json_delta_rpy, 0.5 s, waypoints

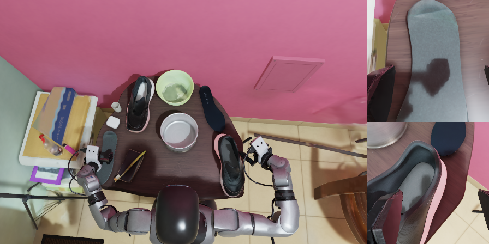R 275 -265 170, 56 48 -67, 63 -78 -3, 66. L 275 369 61, 71 -10 -70, -11 -99 3, 80. Camera 51 -5 1140, 33 0 -94, 0 -100 0

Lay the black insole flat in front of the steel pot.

{"right": {"position": {"x": -3.3, "y": -6.0, "z": 2.3}, "rotation": {"roll": 1.2, "pitch": -2.1, "yaw": 2.7}, "grip": 0.99}, "left": {"position": {"x": 10.9, "y": 1.9, "z": -8.2}, "rotation": {"roll": 1.1, "pitch": 2.3, "yaw": -0.2}}}
